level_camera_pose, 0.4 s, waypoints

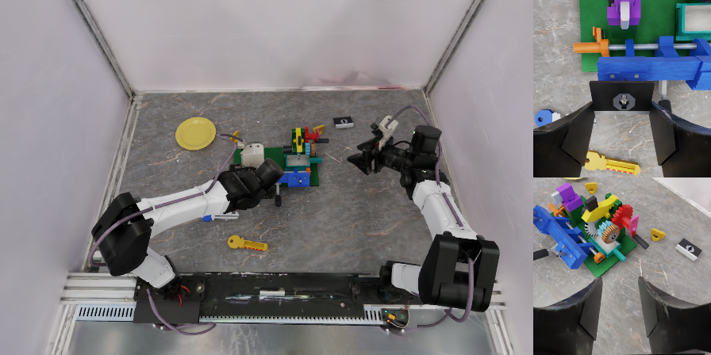R 228 774 501, -72 30 62, 66 1 75, 46. L -65 851 439, 0 70 71, 100 0 0, 65. Camera 962, -3 88 48, 100 3 0
R557694375428530562566501575046 L484713360500570571600500500065

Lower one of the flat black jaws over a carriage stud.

L484714361499569572600498503024
